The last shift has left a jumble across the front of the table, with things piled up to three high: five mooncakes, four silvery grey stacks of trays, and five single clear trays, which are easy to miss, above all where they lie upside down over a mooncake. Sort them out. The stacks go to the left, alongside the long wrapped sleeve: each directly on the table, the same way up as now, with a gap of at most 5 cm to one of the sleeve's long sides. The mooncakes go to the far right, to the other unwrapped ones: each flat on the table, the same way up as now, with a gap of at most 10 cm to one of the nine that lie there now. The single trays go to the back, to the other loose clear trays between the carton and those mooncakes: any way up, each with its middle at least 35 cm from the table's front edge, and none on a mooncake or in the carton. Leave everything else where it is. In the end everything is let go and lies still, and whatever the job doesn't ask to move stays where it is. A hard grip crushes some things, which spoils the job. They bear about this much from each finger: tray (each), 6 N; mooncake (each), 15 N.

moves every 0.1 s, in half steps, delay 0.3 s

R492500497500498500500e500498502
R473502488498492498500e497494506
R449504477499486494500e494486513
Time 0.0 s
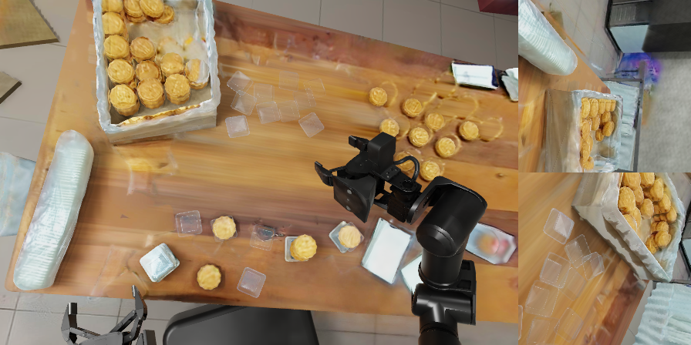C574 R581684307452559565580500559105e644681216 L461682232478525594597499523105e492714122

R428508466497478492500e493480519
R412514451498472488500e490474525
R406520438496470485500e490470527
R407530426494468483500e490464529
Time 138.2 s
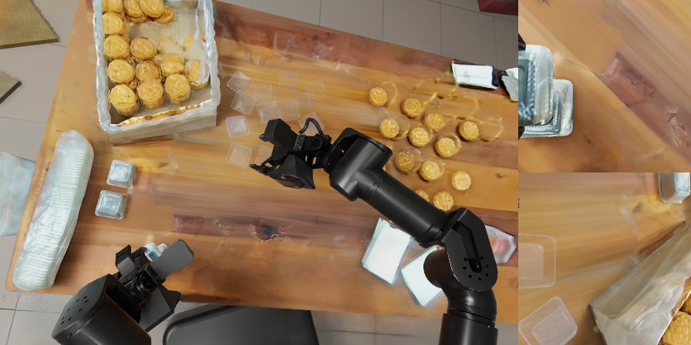C574 R542715310440578520532500595077e625643238 L479711239507597525561515422057e444620163

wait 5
L495504503500494500500e501502504
L480514515498482498500e506506513
L460528529498468498500e513514524
L438540540498454498500e516520531
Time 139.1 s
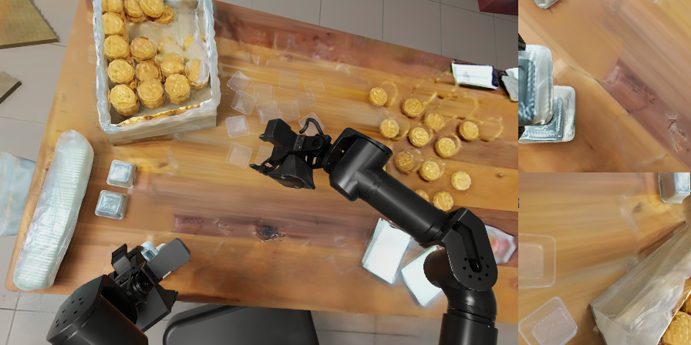C574 R542715310440578520532500595077e625643238 L477710240507597525562516423057e445619163

L425544542498444498500e519526535
L415542543498440500500e521528537
L416538539500442502500e523528536
L423532531501448504500e520526529
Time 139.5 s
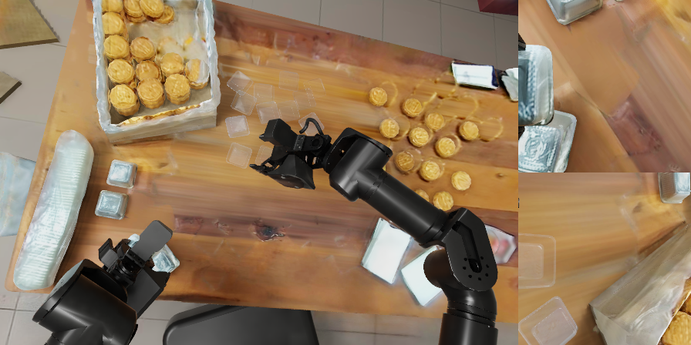C574 R542715310440578520532500595077e625643238 L469716246502597525580514441057e447622167

L438522522501460504500e517522523
L462512513500476502500e510514514
L483506506500490502500e505508507
L496502501
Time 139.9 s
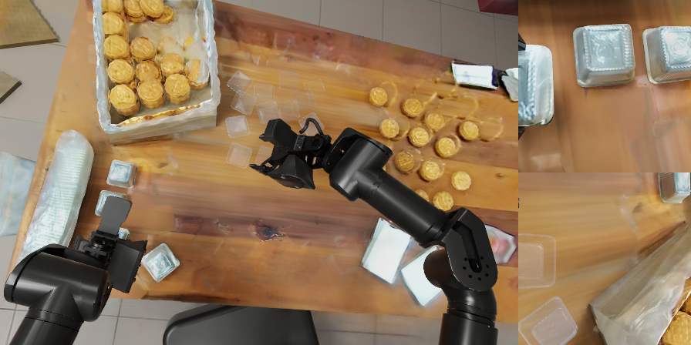C574 R542715310440578520532500595077e625643238 L453723252491597524596515475057e451627173

hold
hold
hold
hold
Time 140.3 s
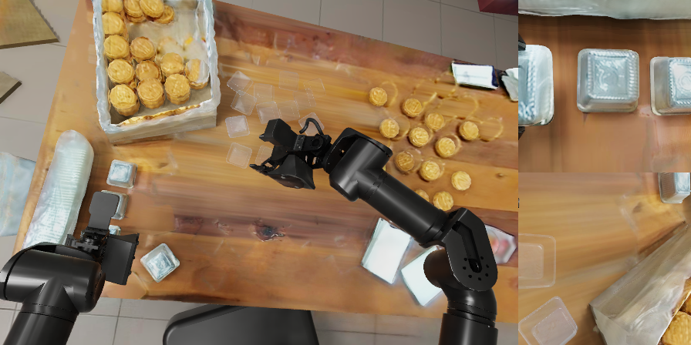C574 R542715310440578520532500595077e625643238 L449724253488597523597516483057e452628175

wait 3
L491520507
L480538511
L479546507
L482544501
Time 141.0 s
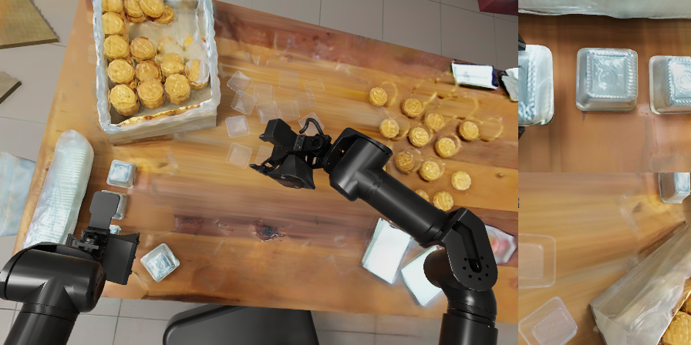C574 R542715310440578520532500595077e625643238 L450725254488597523597516483057e452629175

L492536501
L494530499
L498520500
L498516500
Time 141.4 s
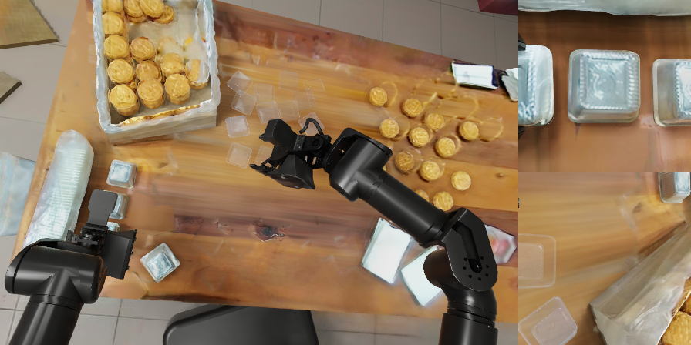C574 R542715310440578520532500595077e625643238 L447733256488597523597516483057e454634177

L498508500500500500514
L498504500500500500509
L496500499500500500505
hold
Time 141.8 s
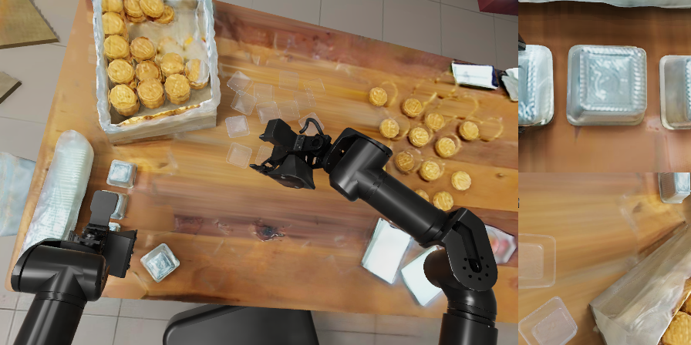C574 R542715310440578520532500595077e625643238 L447736256488597523597516483059e454636178

hold
hold
L501480496
L503458492
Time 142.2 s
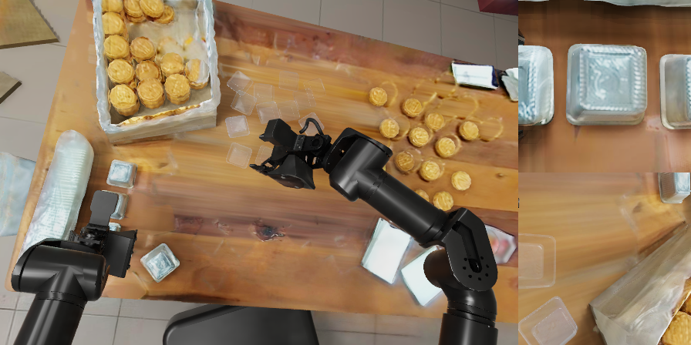C574 R542715310440578520532500595077e625643238 L447737256489597523597516483066e454636178

L507434491
L511422492
L511418492502502500516
L511420492502502500516
L507452495500500498511
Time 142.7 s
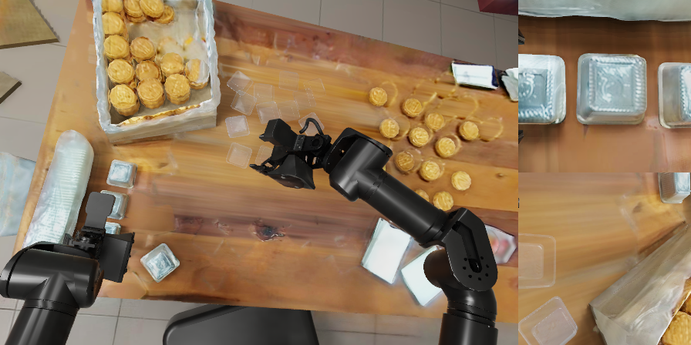C574 R542715310440578520532500595077e625643238 L446728253488597523597516483066e452631175

L504482501
hold
hold
hold
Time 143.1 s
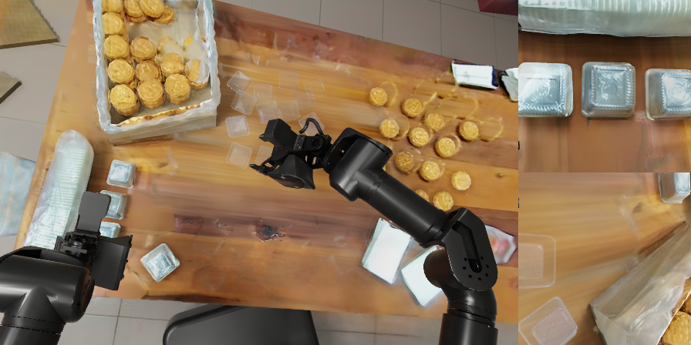C574 R542715310440578520532500595077e625643238 L448715252488597523597516483081e451624172

L511504495498506500500e498502498
L535514483496518497500e493506493
L567526467493534493500e484512486
L591530454491546491500e478518481
L604524448493554491500e475520476
L607512444497558492500e474520472
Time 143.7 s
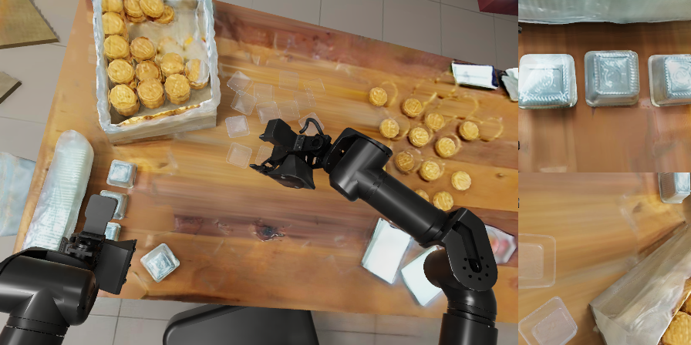C574 R542715310440578520532500595077e625643238 L452717250491597522596514474081e449624171

L600500448501556494500e474518470
L585492454503550496500e478518473
L568488465505538497500e483514479
L542490478504524499500e490508486
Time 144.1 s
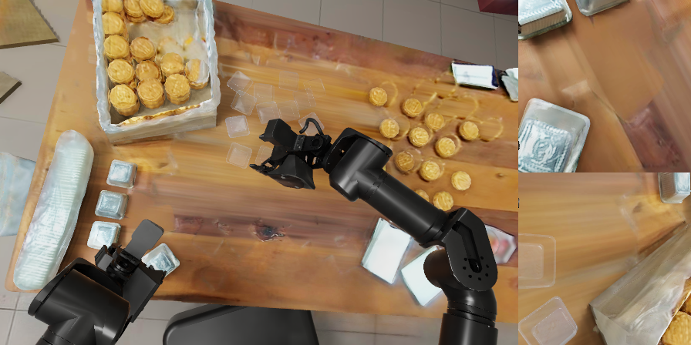C574 R542715310440578520532500595077e625643238 L470721240504598520580509441081e445628166

L518496490502510498500e497502493
L507500497
L500500500
hold
